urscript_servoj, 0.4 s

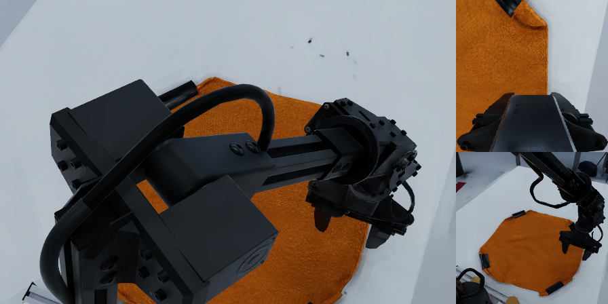R joints -29 13 30 1 47 -31, 247 -138 40, -2 0 -100, 2 -100 0, 44. Camera -13 -113 622, 44 18 -88, 38 -92 0
servoj([-0.5018, 0.2327, 0.5177, 0.0184, 0.8270, -0.5399])
rq_move(53)

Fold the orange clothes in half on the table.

servoj([-0.5522, 0.2901, 0.4990, 0.0323, 0.7844, -0.5927])
rq_move(55)
